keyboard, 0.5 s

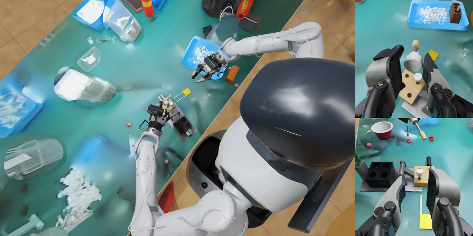R 98 944 398, -78 18 -60, -61 0 79, 27. L -53 952 267, 32 20 93, 94 0 -33, 21. Camera 1179, 1 98 20, 100 -1 0

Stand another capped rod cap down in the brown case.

R> a62 r9 s69 k14 q11 j14 L> d16 r22 s21 i21 e11 l11 x12
